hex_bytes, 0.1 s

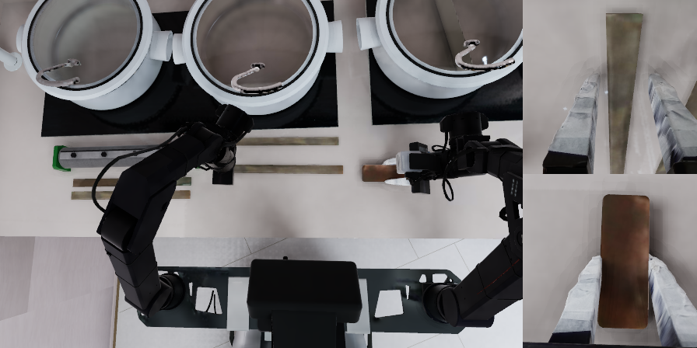R 205 828 129, -71 70 1, 2 0 100, 38. L -171 836 150, -1 100 0, 4 0 100, 38. Camera 851, -11 98 15, 99 11 0

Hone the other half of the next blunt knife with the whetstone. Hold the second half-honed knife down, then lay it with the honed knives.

8047FD7FC800800800FFF7FC803826800800800A93
